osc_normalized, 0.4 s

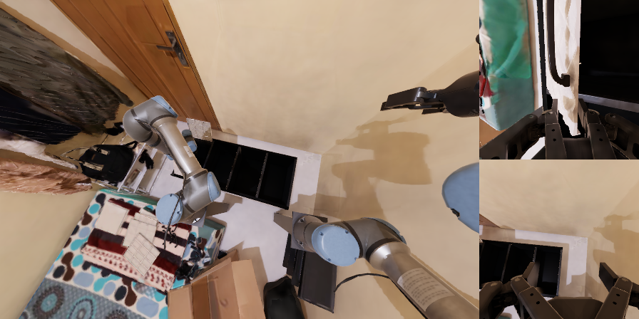R 374 -362 1275, 49 1 -87, -1 -100 -1, 88. L 360 576 462, -48 5 -87, 87 -9 -48, 30. Camera 71 -20 1598, 31 15 -94, 18 -98 -10

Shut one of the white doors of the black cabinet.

[0.000, 0.000, 0.000, 0.000, 0.000, 0.000, -1.00, 0.082, -0.011, -0.089, 0.006, 0.088, 0.000, 0.12]
